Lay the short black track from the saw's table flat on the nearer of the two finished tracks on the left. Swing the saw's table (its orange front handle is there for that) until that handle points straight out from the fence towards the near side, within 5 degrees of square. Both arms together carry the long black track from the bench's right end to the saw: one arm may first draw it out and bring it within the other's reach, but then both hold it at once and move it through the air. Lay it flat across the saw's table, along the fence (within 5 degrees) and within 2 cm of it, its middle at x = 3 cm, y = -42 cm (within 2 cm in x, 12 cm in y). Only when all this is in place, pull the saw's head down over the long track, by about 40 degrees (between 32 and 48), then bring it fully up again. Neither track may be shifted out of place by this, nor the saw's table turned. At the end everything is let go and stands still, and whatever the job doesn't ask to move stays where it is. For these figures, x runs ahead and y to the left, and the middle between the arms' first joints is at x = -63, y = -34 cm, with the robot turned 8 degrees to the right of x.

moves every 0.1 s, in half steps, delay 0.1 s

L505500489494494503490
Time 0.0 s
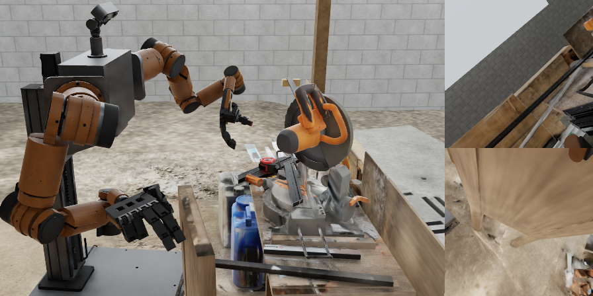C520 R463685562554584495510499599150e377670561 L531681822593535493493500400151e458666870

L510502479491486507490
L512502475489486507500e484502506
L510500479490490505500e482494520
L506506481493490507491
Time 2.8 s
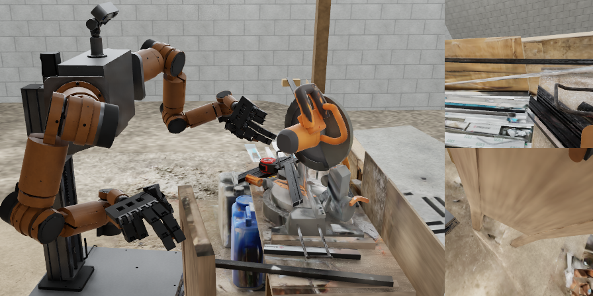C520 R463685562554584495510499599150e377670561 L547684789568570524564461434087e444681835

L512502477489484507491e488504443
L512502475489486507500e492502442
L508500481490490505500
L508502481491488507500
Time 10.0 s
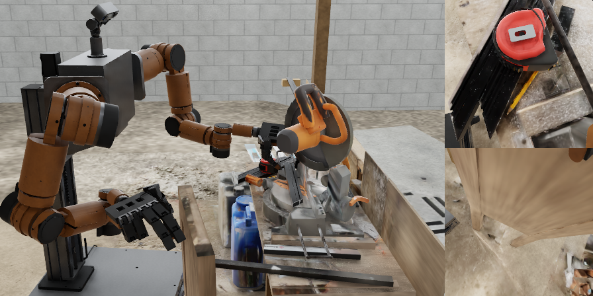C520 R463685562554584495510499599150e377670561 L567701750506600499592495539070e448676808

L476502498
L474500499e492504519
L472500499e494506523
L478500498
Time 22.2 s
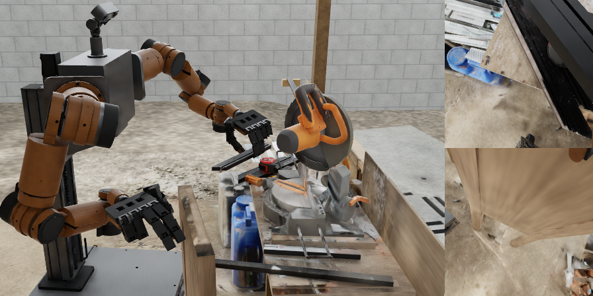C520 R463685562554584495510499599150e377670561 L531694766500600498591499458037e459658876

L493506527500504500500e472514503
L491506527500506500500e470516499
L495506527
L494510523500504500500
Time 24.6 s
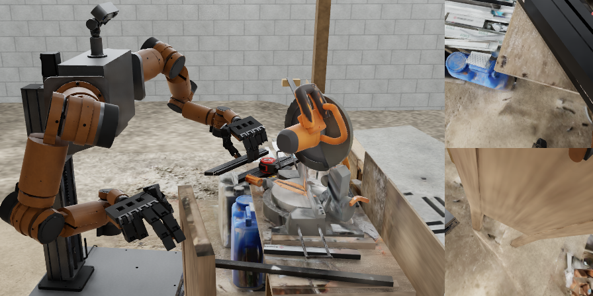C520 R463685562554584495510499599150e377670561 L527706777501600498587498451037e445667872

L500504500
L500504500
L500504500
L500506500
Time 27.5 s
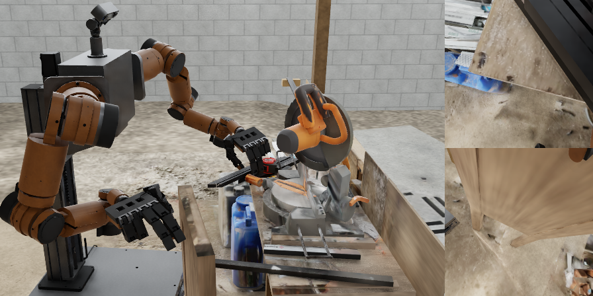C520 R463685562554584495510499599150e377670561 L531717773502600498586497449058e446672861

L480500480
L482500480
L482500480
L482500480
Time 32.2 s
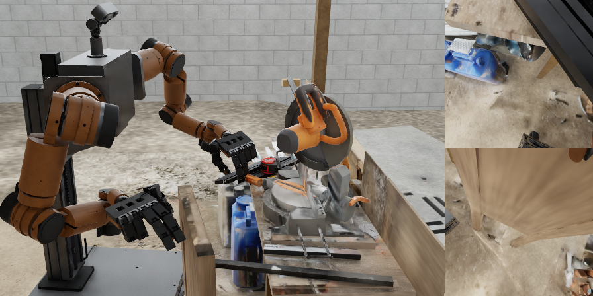C520 R463685562554584495510499599150e377670561 L516717758502600498586497448038e436676855

L516500516
L516500516
L518500518
L518500520
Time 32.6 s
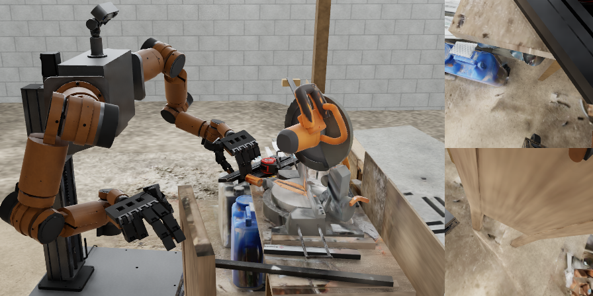C520 R463685562554584495510499599150e377670561 L520717762502600498586497448038e439675857

L520500520
L520500520e510502497
L516500516e508502495
L516500516
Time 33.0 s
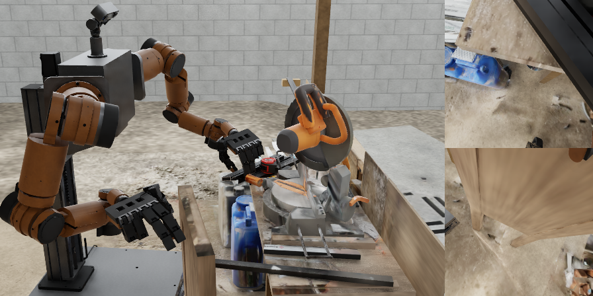C520 R463685562554584495510499599150e377670561 L523717766502600498586497448038e441675857

L518500520
L520500520
L520500520
L520500520
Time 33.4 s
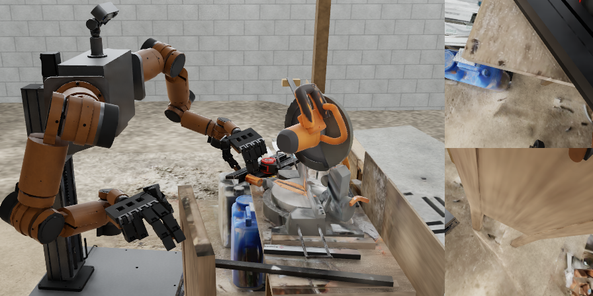C520 R463685562554584495510499599150e377670561 L527717770502600498586497448038e443674858

L513498513
L509498511
L511500511
L507500505500500500515
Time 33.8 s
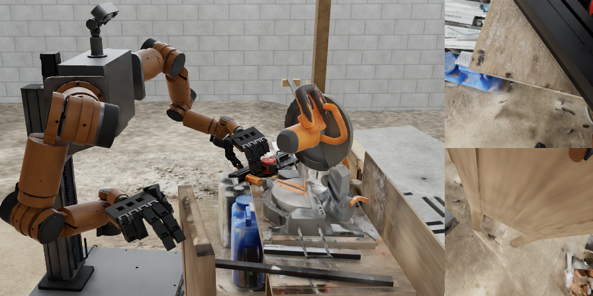C520 R463685562554584495510499599150e377670561 L530717773502600498586497448038e445673859

L502500502500500500515
hold
hold
hold
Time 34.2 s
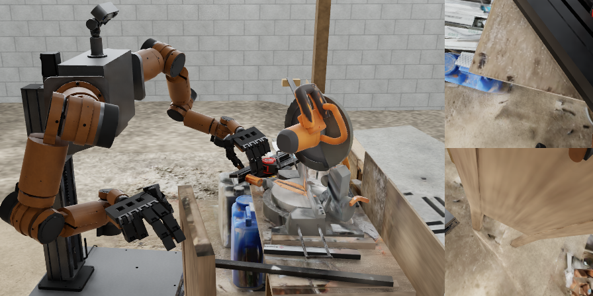C520 R463685562554584495510499599150e377670561 L531717774502600498586497448053e446673859

hold
L498488498500500500506
L496476496500500500506
L498484498
L498484498
L498476496
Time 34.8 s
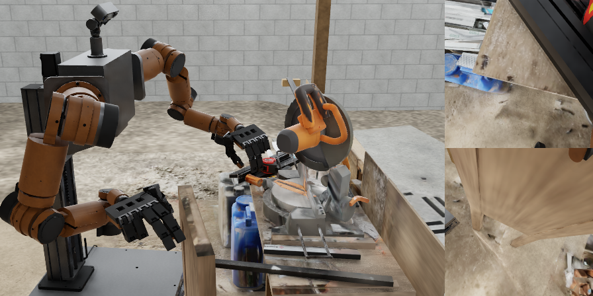C520 R463685562554584495510499599150e377670561 L530713773502600498586497448059e446672861

L498474496
L496474496
L496474496
L496480496
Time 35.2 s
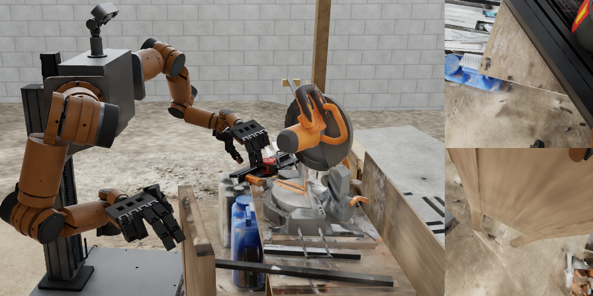C520 R463685562554584495510499599150e377670561 L529707772502600498586497448059e447671864

L498492500
hold
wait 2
R499496490498498498495 L505498493502502500487
R500490478496498496495 L509496487504506500487
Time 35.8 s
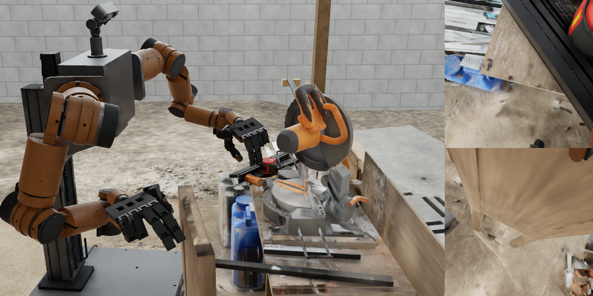C520 R463684561554584495510499599148e377670561 L529706772502600498585497448052e448670865

R499488474494498497500e471484489 L511494485504506498500
R499488474494496497500e465482491 L511494487504504498500
R495492472494498499500 L511494487504506498500
R497490474494498499500 L511494485502506498500
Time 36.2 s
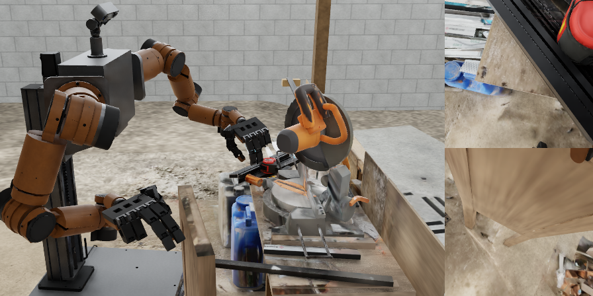C520 R463682556557582493508503600145e372667557 L531705769503600501583498444046e453669864

R500488476496498496500 L511494485502504498500
R500490478496498496500e477484490 L509496487504504498500
R500490478494496499496e473480491 L509496489504504498487
R497488474494496499500 L509496489502506500487
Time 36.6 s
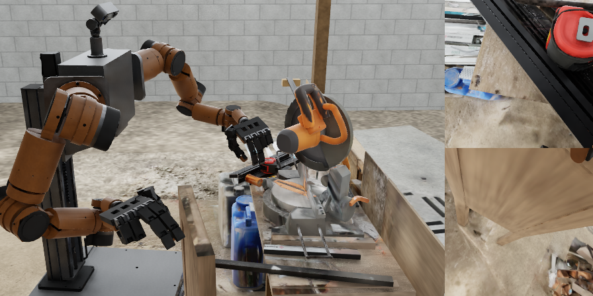C520 R463680551559580491506507600143e369664553 L533704766505600503581498441039e458668863

R500484476494496499500 L509498487502506500500
R500484478494496499500 L509496487504504498500
R500484478494496499500 L509496487504504498500
R500486476494496499500e478478486 L509498489502504498500
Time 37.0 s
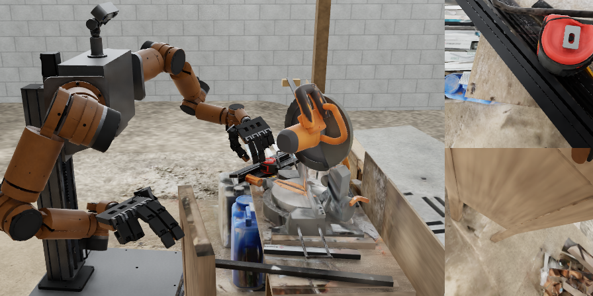C520 R463676546560579489503511599141e367660548 L535703763506600505579499438033e463667861

R502486476494494497500e477476488 L509496487502504498500
R498486478494496499500 L509496487504504500500
R502484480494496501495 L507500491502504500493
R504482481494494499495 L505502493502504498493
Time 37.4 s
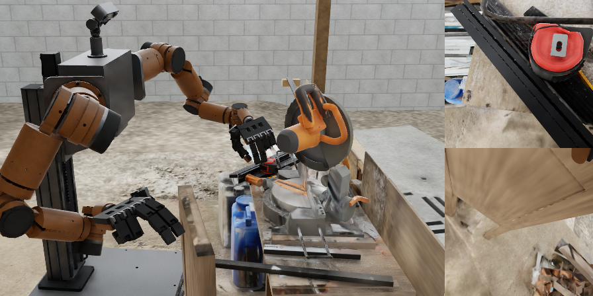C520 R463673541562578488499516599138e363655544 L537703761507600507577499436029e467665859

R504482481494494499500 L505502491
R504482479494494501500 L505502491502502500500
R504480479494492501500 L505502491
R504482481494492499500 L505502491502502498500
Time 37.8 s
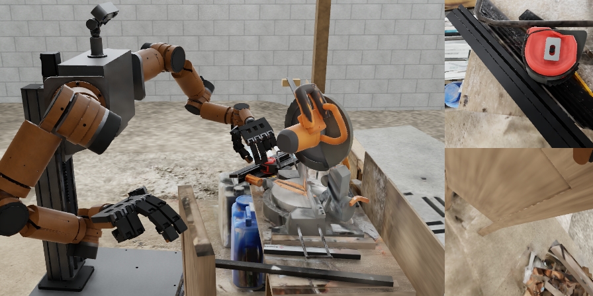C520 R465669537563577488494520598135e363650538 L538703759508599509575500434025e469665857

R504482481494494499500 L505502491502504498500
R504484481494496501500 L505502493
R507482485494494501500 L504506496
R511480487494492501500 L502510498
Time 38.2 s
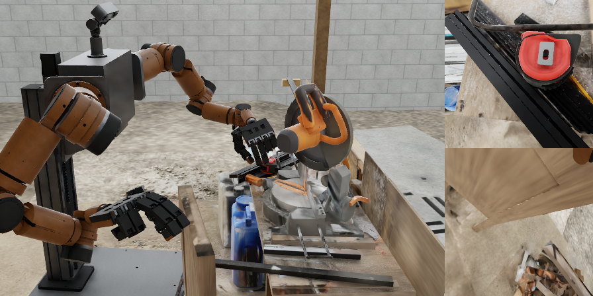C520 R466665533564576487489525596135e363644532 L539704758509599509574500433025e470665855

R511480487494492503500 L500510498502502500500
R511478487494490503500 L500510498
R511478487494490501500 L502510498
R511480485492492501500 L500512498
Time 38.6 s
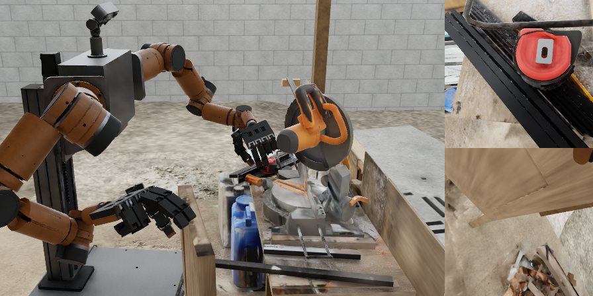C520 R468660530564576489482529594135e364637525 L539707757509599510574500432025e470665854

R511480487494492501500 L500510498
R513480491494492503491 L500510498
R516480494494492505491 L500512498
R518480494494490503500 L498512498
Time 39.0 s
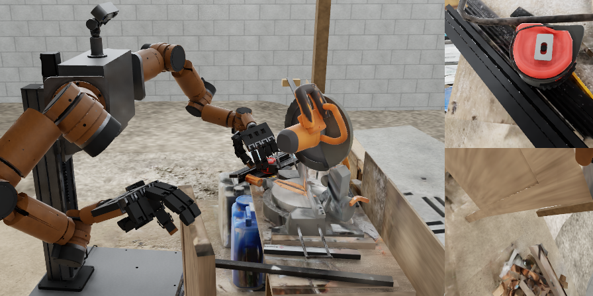C520 R471656528563577489476533591126e365630520 L539709757509599510574500432025e470666853

R518480494494490503500 L498512498
R518480494494490505500 L498512498
R518480494494490503500 L498512498
R512488495496494500500e503480492 L500508500
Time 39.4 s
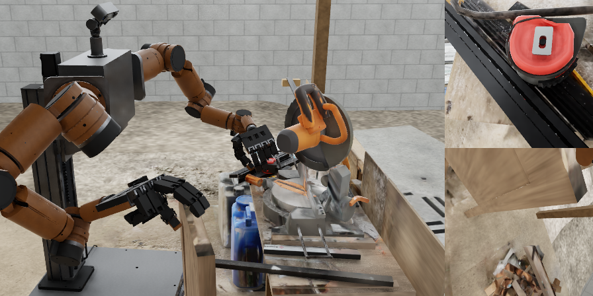C520 R475651526562578491468536588126e368622515 L539712756509599510574500432025e469667852

R512490499496494502496 L498504498
R518486502494492505500 L496502496
R522484504495490507500 L496504496
R522484502495490507500 L496504496
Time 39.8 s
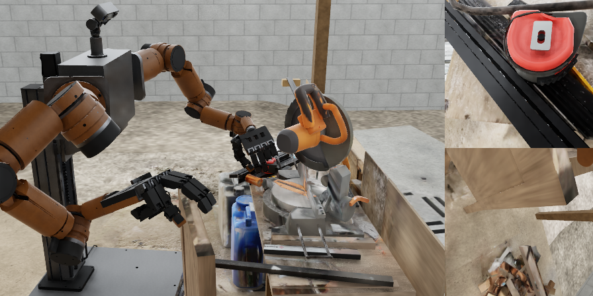C520 R478649526561579492462538585121e370616512 L538713756509599510574500432025e468668851

R522484502494490505500 L496504496
R520484502494490505500 L498504496
R521488506494490505495 L495502494
R523490510495492507495 L495502494
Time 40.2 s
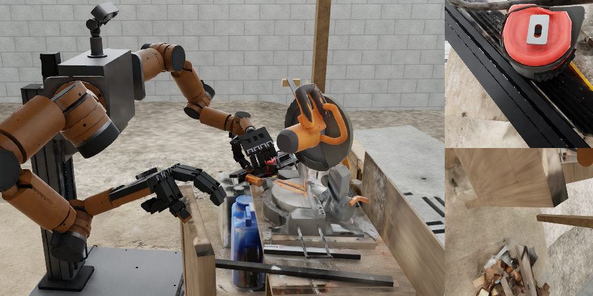C520 R483645527558581493454539580119e375607508 L538713755509599510574500432026e468668851

R525490510497492506500 L495502494
R523490510497490506500 L493500495
R523490510495490507500 L494500497
R523492510494490505500 L496500496
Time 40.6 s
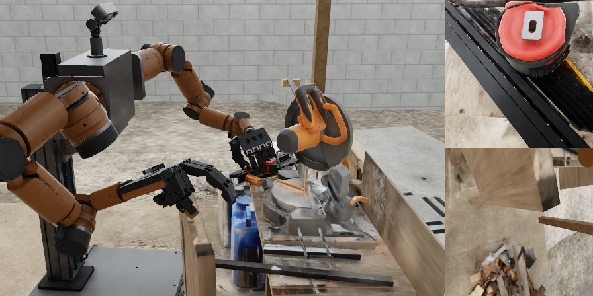C520 R489643529554584495446539574116e381600505 L536714754509599510574500432026e467669850

R521494510495492507500 L495500494
R521496512497492506500 L493500495e493508491
R524496516497490506500 L493500495e493508491
R524496516495492507500 L495500494
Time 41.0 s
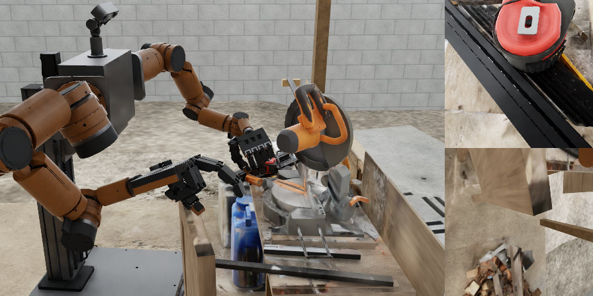C520 R494642532550586496440539570116e386594504 L535714753509599510574500432025e466669849

R522496514495492507500 L495500494
R522496514497490508500e532462497 L493500495
R513498509498494504500 L496500496
R511500511496496504491 L495500494
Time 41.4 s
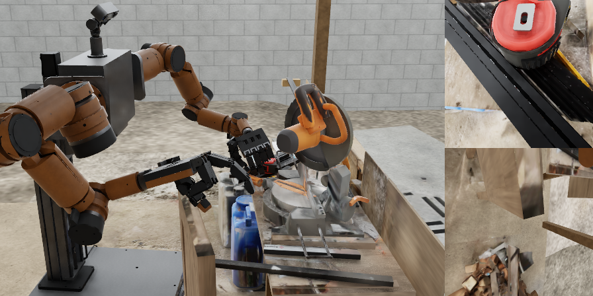C520 R498641535546589496433537565116e392587503 L534714752509599510574500432026e465670849

R518500516495494507491 L493500493
R520500518497492506500 L493500493
R520502518497492506500 L493502493
R520502518495492509500 L491502493
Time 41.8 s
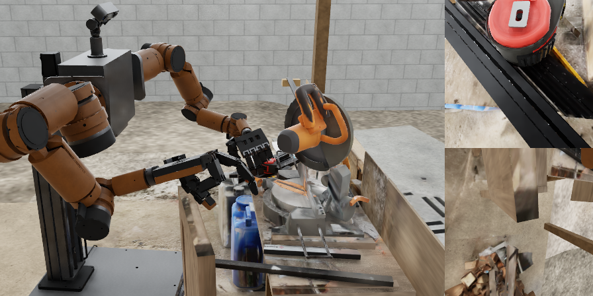C520 R502642538542591496429536560107e396584503 L533714750509599510574500432025e465670849

R520500518495492509500 L491500493
R511500509496494504500 L495500494
R511502511498494504500 L495500494
R516506518497494506500 L493500493
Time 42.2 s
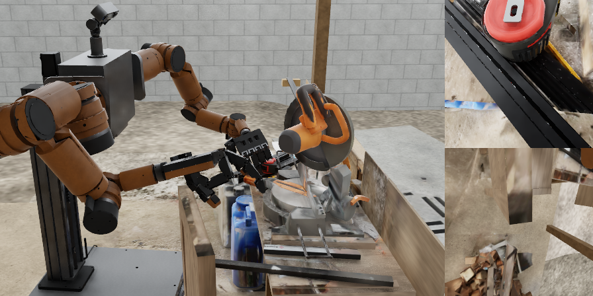C520 R505642541538593495424534555107e400579504 L532714749509599510574500432025e464670848

R516504520495494507500 L491502491
R518504520495492509500 L491502491
R518506520495492509500 L491500493
R516504520495492507500 L491500493
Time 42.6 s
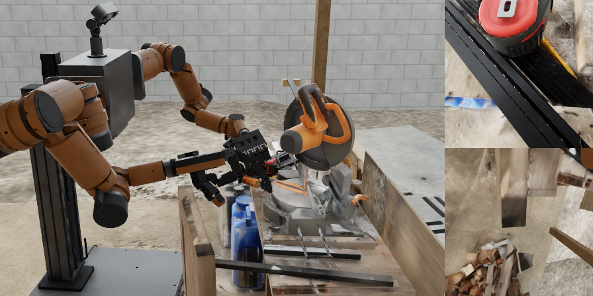C520 R509643546532594494419531550107e405576504 L530714747509599510574500432025e464671848

R509502511498496504500 L495502494
R509504511498496504491 L495502494
R512508521495492507491 L493500493
R514508521495492509500 L491500491
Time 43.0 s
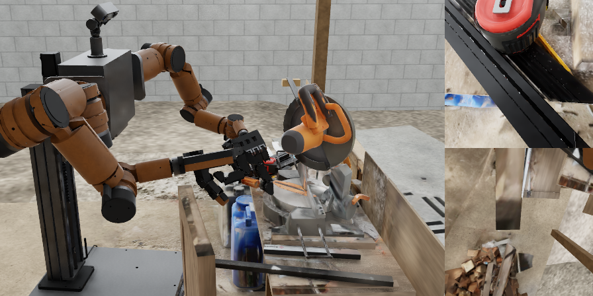C520 R512644549528596492415529545097e408574505 L529714746509599510574500432025e463671847

R514506521495494509500 L491502491
R514506521495494507500 L493502491
R514508523497492506500e508502499 L493502491
R512508521495492509496e506504499 L493502491
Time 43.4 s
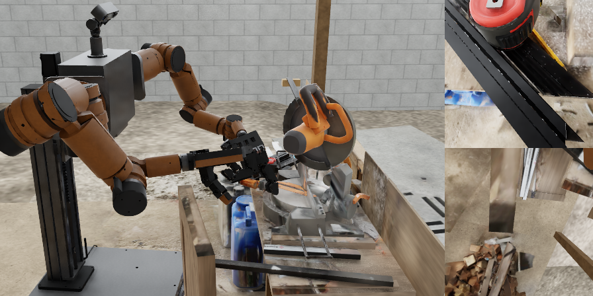C520 R515646554523597490411525539097e412572505 L528714744509599510574500432025e462672846

R512506523495492509500 L491502491
R510510523495494507500 L491502489
R510510521493494507500 L493502489
R510512523495492509500 L493502491
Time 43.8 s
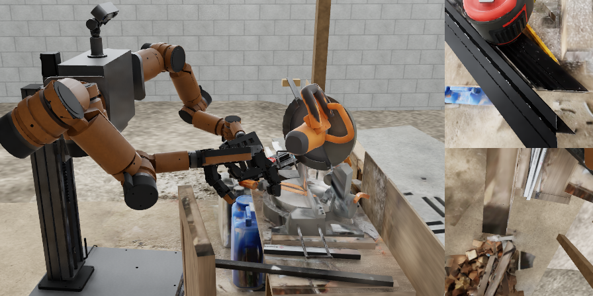C520 R517649558517598487408521533093e416572506 L526714742509599510574500432025e462672845

R510508521497492506500 L493502493
R508510521495494507496e512502501 L493502491
R508512521493494509500e516502502 L493502489
R509508525495492509500 L493504491
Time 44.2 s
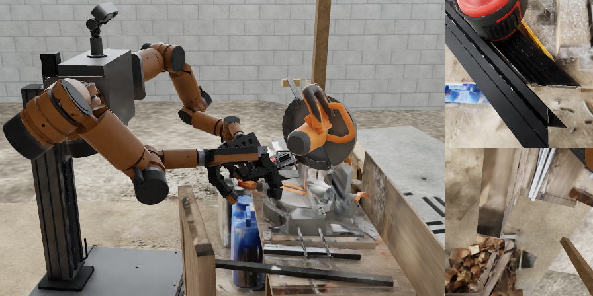C520 R519651563511598483405516527088e420571507 L525715740509599510574500432025e461673844

R508510523495492509500 L493504491
R508512523493492509500 L493502489
R506508518495494507500 L493502491
R504510518495494507495 L493502493
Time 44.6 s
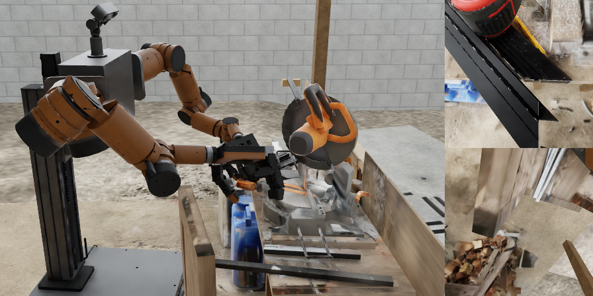C520 R521654568506598479403510521088e425569508 L523715737509599510574500432025e461673843

R504514522493492507495 L493504491
R504514524493492509500 L493504489
R504514524493492509500 L493504489
R504512524493492507500 L493504489
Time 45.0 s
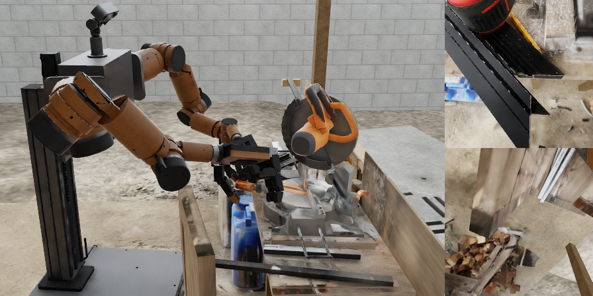C520 R521657573501597474401505515083e431568511 L522715735509599510574500432025e460673842

R503508514496496504500 L495502492
R502510516497496506500 L497502492
R500514520493492509500 L495504488
R500514524493490509500 L493504489
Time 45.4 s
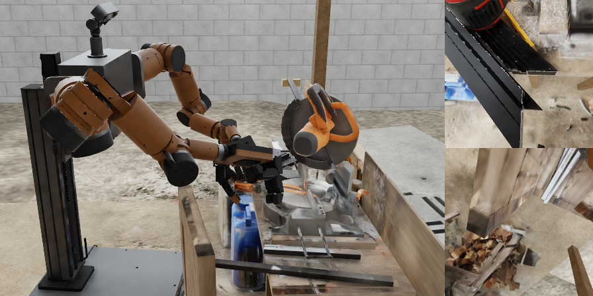C520 R522659576497595470401500511083e436566514 L521716733509599510574500432025e460674840

R502514524491492509500 L493504489
R502514522491492509500e531480531 L495504488
R500514522493492509491e530478533 L495502486
R502510522491490507491 L493502487
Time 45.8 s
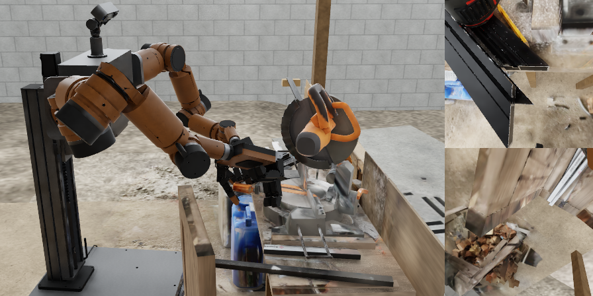C520 R522663581492593464400493505078e442564519 L520716730509599510574500432025e459674838

R498516522491490509500 L493504489
R500516522491492509500 L495504486
R498512520493494509500 L495502488
R496512521493492509500 L495502488
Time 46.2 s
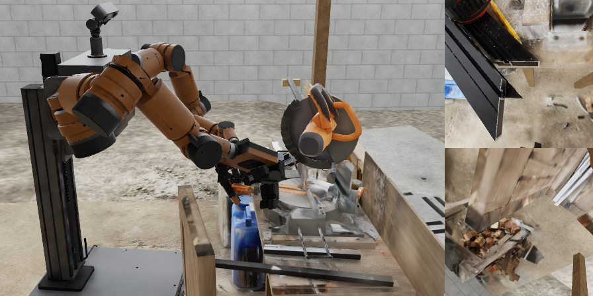C520 R522666586488590457401486499074e449561525 L518717727509599510574500432025e459675836

R496516521493490509500 L495502486
R498516520491490509500 L495502486
R498516520491490509500e529492531 L495502486
R498512518493492507500 L497502488
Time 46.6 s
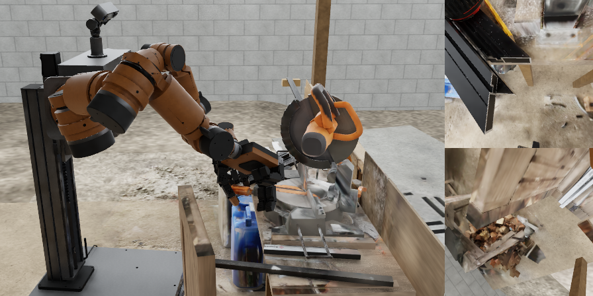C520 R521670590485586451403479493074e454560530 L517717724509599510574500432025e459675834

R498512516492492505500 L497502488
R494516521493492509500 L495502486
R494516521491490511500 L495500486
R494516521491490509500 L496500484
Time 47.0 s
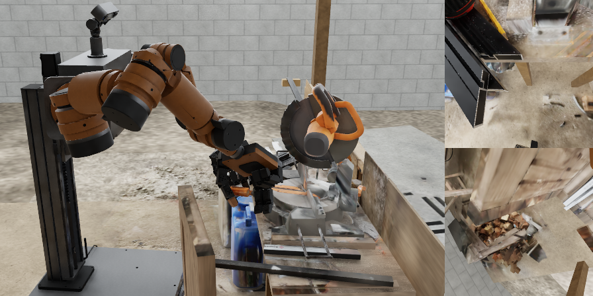C520 R519673595483582445405472488073e459561534 L516717722509599510574500432025e458675832

R495512515495494507500 L497502488e492504485
R493512515493492507500 L497502490e492504485
R492516517491490509500 L497502486
R492518519493490511500 L496500484
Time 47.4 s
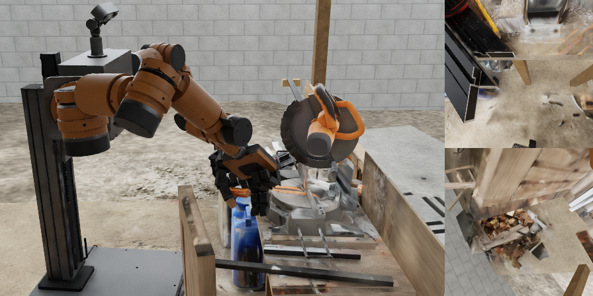C520 R518676598482577438408465484073e464565536 L516717719509599510574500432025e457675829

R492518521493492511500 L496500484
R493512515495494507500e518508518 L499500490
R493512513495492507500 L499500490
R489518515491492511500 L499502486
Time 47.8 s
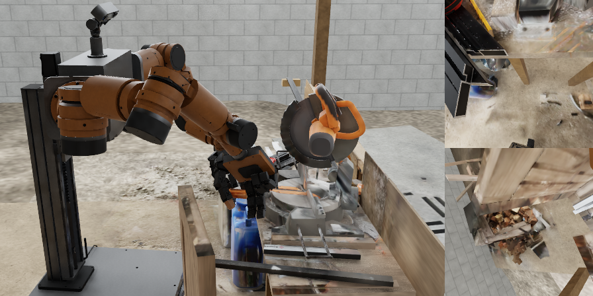C520 R517679601481572433411458480073e469569539 L515717716509599510574500432025e457675827

R490520519491492511500 L496502484
R492518519491490511500 L496500484
R493512511495494507500 L499500490
R493514511497494506500 L499500490
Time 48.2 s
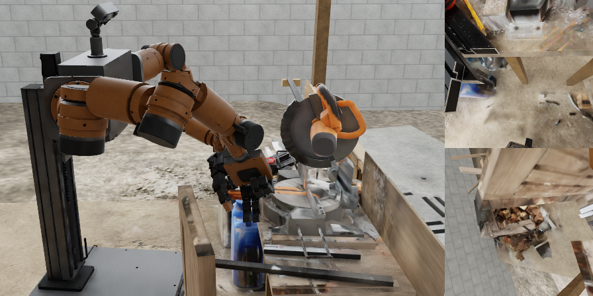C520 R515683605481566427416450477073e474573544 L514717713509599510574500432025e457675824

R491520513493490509500 L499502486
R489522515491490511500e518502542 L498502484
R489520515491490511500e519500544 L498500484
R493512509495494507500 L499500490
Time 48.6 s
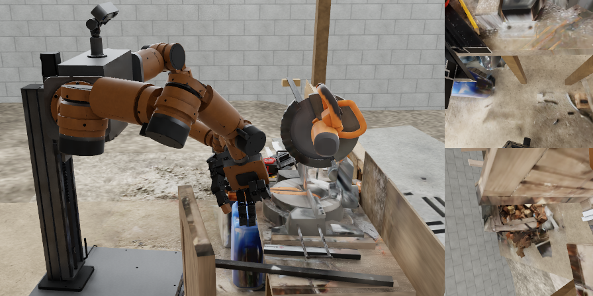C520 R513687607482560422422443474073e478576550 L514717709509599510574500432025e458675821

R495514507494494505500 L499500490
R493522509493492509500 L499502486
R491524511493490511500 L501502486
R489524511491490509500e514510543 L501500486
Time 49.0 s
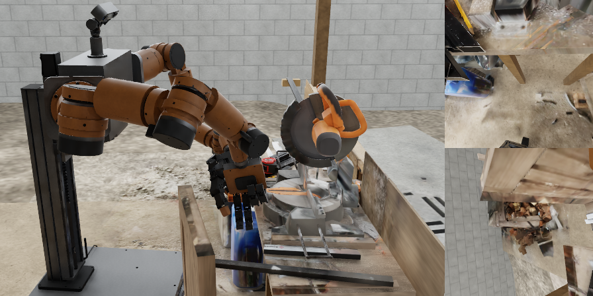C520 R511691609483555418427437473073e481579556 L514717707509599510574500432025e458675819

R493518509493492507500e510500537 L499500490
R494518505495494507500 L499500492
R494524505493492507500 L501500492
R492526505493492507500 L501502490
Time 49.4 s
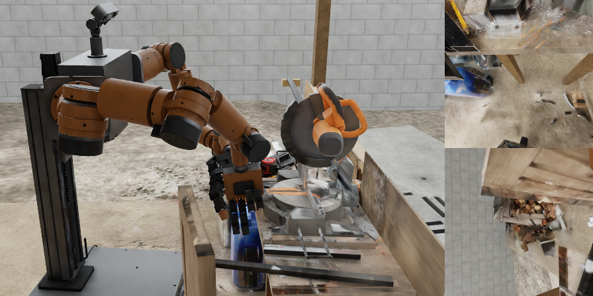C520 R510696610486549414433431472073e484582563 L514717704509599510574500432025e458674817

R492526505493492509500 L499502490
R494526505493490509500 L499500490
R496516504496496504500e503504528 L499500494
R496516500496496502500e503500528 L500500496
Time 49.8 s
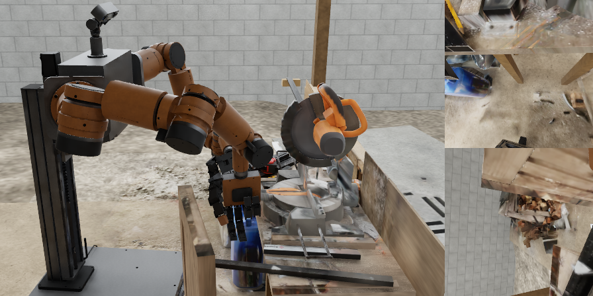C520 R508701611489544411439426472073e486587569 L514717702509599510574500432025e458674815

R498524496492492505500 L502502496
R498526498492494505500 L501502494
R498526498492494505500 L499500494
R498526498492492505500 L499500494
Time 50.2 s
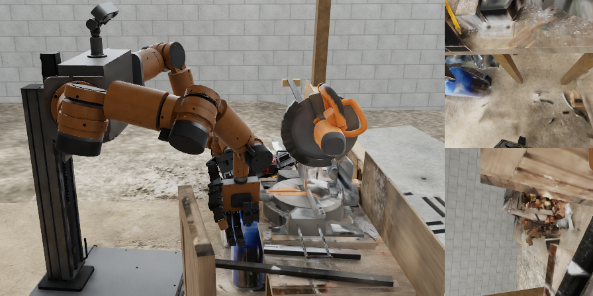C520 R508706611492539408442423473073e487590575 L514717701509599510574500432025e458674814

R498526498494492505500 L501502494
R498520498496494504500
R498516498496496502500 L500500498
R500516496496496500500 L500500498
